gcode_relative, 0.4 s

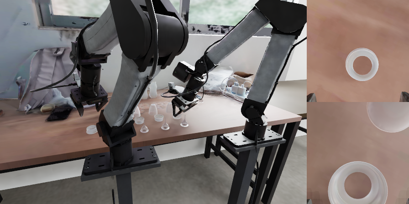R 237 -51 36, 36 21 -91, 49 -87 0, 67. L 193 334 101, 38 20 -90, 47 -88 0, 60. Camera -369 230 324, 91 -23 -34, -24 -97 0

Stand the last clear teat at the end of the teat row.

T1 G91 G1 X48.9 Y-71.2 Z29.2 A-0.2 B0.5 C-11.3 S48.4
T2 G91 G1 X0.0 Y0.0 Z0.0 A0.0 B0.0 C0.0 S60.2
